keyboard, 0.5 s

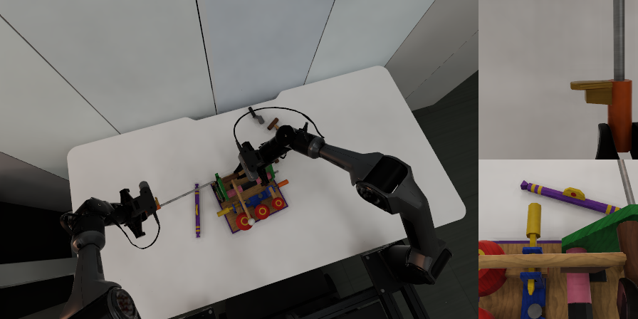R 3 795 208, -67 69 -28, -42 -3 91, 15. L -285 811 90, 21 97 14, 43 4 -90, 15. Camera 916, 0 95 31, 100 0 0

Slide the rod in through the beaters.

R> a1 f1 x15 L> x15
